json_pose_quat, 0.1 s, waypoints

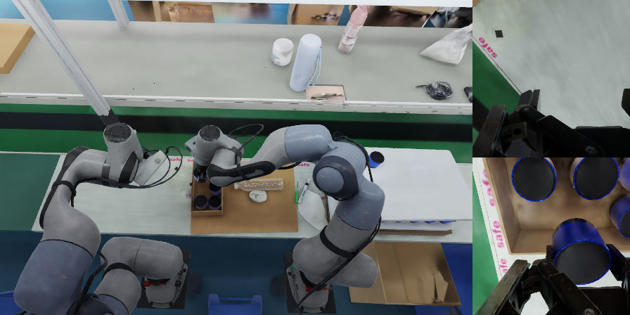R 385 176 144, 0 20 -98, -100 -4 -1, 60. L 321 403 283, 10 18 -98, -87 49 0, 88. Camera -101 7 1218, 47 1 -88, 3 -100 1
{"right": {"position": [0.385, 0.176, 0.144], "rotation": [0.075, -0.717, 0.689, 0.069], "gripper": 0.060}, "left": {"position": [0.321, 0.403, 0.283], "rotation": [0.087, -0.501, 0.859, 0.053], "gripper": 0.088}}

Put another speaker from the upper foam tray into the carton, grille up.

{"right": {"position": [0.383, 0.177, 0.136], "rotation": [0.070, -0.722, 0.685, 0.074], "gripper": 0.020}, "left": {"position": [0.321, 0.404, 0.283], "rotation": [0.088, -0.500, 0.860, 0.051]}}
